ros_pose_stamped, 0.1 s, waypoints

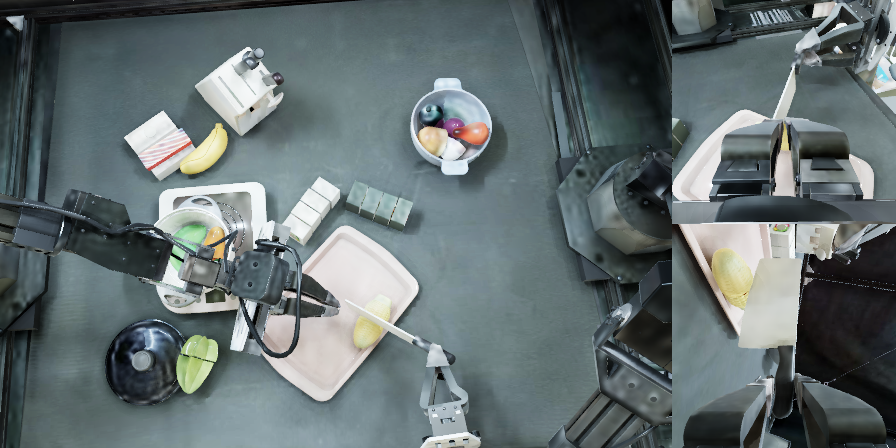R -180 -152 98, 97 5 -24, 23 16 96, 15. L -113 -28 118, -27 -87 -41, -95 30 -1, 0. Camera -213 -29 798, 29 -2 -96, -8 -100 -1
right_pose: {position: {x: -0.1798, y: -0.1516, z: 0.0979}, orientation: {x: 0.498, y: 0.610, z: 0.413, w: 0.458}}
right_gripper: {position: 0.0147}
left_pose: {position: {x: -0.1128, y: -0.0281, z: 0.1180}, orientation: {x: 0.496, y: -0.678, z: 0.324, w: 0.434}}
left_gripper: {position: 0.0000}

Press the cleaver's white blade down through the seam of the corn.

right_pose: {position: {x: -0.1780, y: -0.1538, z: 0.0959}, orientation: {x: 0.502, y: 0.606, z: 0.413, w: 0.459}}
right_gripper: {position: 0.0000}
left_pose: {position: {x: -0.1128, y: -0.0280, z: 0.1179}, orientation: {x: 0.497, y: -0.678, z: 0.323, w: 0.434}}
